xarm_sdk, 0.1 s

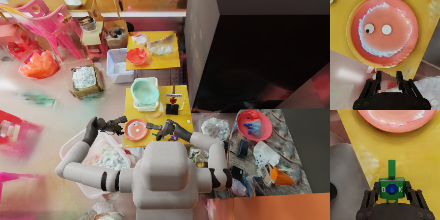R 378 46 72, 13 30 -95, 95 -30 4, 48. L 406 322 126, 18 -38 -91, -91 -41 -1, 29. Camera -83 4 1414, 46 -1 -89, -2 -100 0
right.set_servo_cartesian([378.1, 46.5, 71.8, 177.7, -18.9, 73.3])
right.set_gripper_position(559)
left.set_servo_cartesian([405.7, 322.0, 126.0, -179.6, -24.9, -66.2])
left.set_gripper_position(341)

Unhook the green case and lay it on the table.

right.set_servo_cartesian([377.1, 51.6, 52.2, 180.1, -14.8, 74.0])
right.set_gripper_position(466)
left.set_gripper_position(350)
